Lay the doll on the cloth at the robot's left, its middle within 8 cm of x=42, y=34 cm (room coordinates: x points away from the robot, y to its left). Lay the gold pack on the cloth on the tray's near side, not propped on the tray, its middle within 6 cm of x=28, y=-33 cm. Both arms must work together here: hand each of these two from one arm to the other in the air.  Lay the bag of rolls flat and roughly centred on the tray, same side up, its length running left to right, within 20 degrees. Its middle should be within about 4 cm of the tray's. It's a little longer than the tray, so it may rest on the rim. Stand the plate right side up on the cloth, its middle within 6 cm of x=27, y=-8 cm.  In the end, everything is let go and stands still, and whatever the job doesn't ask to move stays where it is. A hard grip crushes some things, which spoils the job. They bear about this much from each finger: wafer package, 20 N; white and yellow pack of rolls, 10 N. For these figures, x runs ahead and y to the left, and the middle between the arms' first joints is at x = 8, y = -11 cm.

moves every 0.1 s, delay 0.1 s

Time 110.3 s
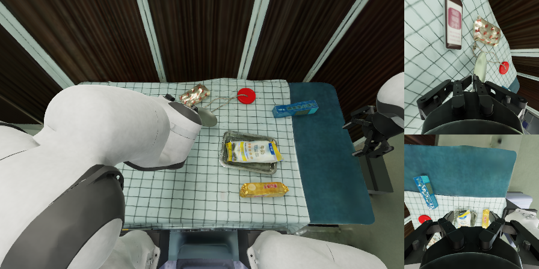C566 R617651310483598500501500400085e570549213 L492686349535586537559449562007e454554256

hold
L497502492500506501493
L493502485500511501493
L488502474500519500493
L483501464499524500493
L479497457499528499493
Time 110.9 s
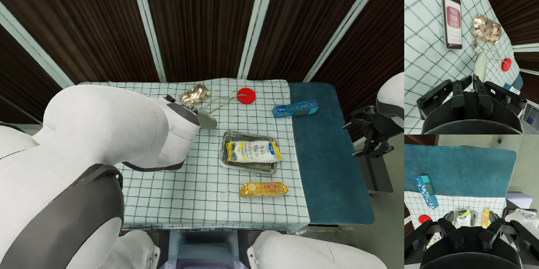C566 R617651310483598500501500400085e570549213 L491689346537587533568450554007e453553255

L477493453499529498493
L479491450500530498493
L481491449500530498493
L484491447499530498493
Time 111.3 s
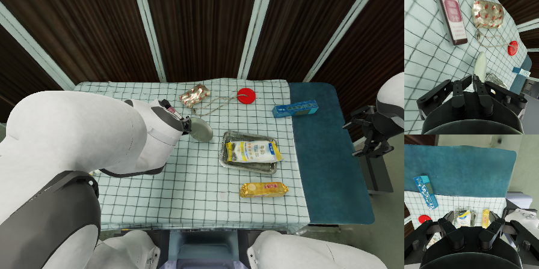C566 R617651310483598500501500400085e570549213 L485689336545587522580450534007e448551250

L485492447499529498493
L486493446499529499493
L487494446499529499493
L489495444499530499493
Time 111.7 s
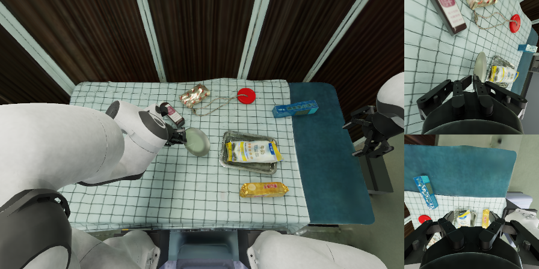C566 R617651310483598500501500400085e570549213 L481689324549587509586450511007e443549244

L490495444499530498493
L491495444499529498493
L492495443499529499493
L494495442499529499493
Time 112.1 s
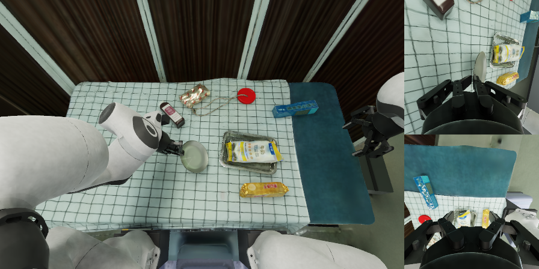C566 R617651310483598500501500400085e570549213 L479689313550587496586450490007e440548239

L495494442499529499493
L495496442499529499493
L494498442499529499493
L494510449499525499493
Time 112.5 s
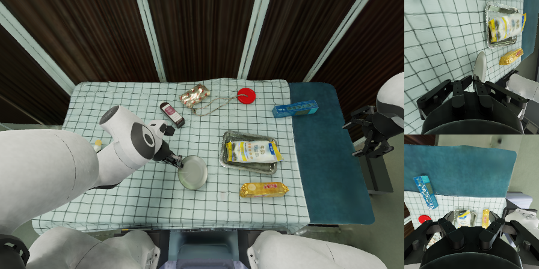C566 R617651310483598500501500400085e570549213 L479689299547586481579450465007e438548234

L495521456499521500493
L496529466499514500493
L497534476498509501493
L497536485498505501493
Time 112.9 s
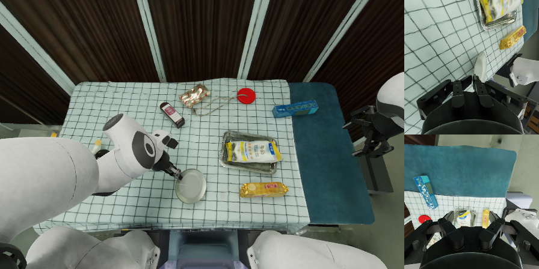C566 R617651310483598500501500400085e570549213 L478694290545586475572449453007e439548236

L497537489498504501493
L497528492498503501493
L498524496498503501493
L499521498
